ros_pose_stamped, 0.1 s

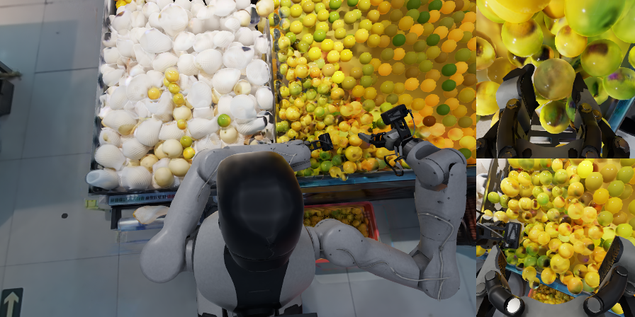R 356 -451 322, 77 29 -57, 37 -93 2, 121. L 368 -283 52, 32 -38 -87, -94 -23 -25, 43. Camera 22 31 1172, 29 -2 -96, -9 -100 -1
right_pose: {position: {x: 0.3563, y: -0.4514, z: 0.3218}, orientation: {x: -0.869, y: -0.170, z: -0.459, w: 0.077}}
right_gripper: {position: 0.1206}
left_pose: {position: {x: 0.3678, y: -0.2832, z: 0.0516}, orientation: {x: 0.742, y: -0.618, z: 0.254, w: 0.046}}
left_gripper: {position: 0.0425}

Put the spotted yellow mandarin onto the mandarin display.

left_pose: {position: {x: 0.3669, y: -0.2842, z: 0.0517}, orientation: {x: 0.741, y: -0.619, z: 0.254, w: 0.047}}
left_gripper: {position: 0.0300}
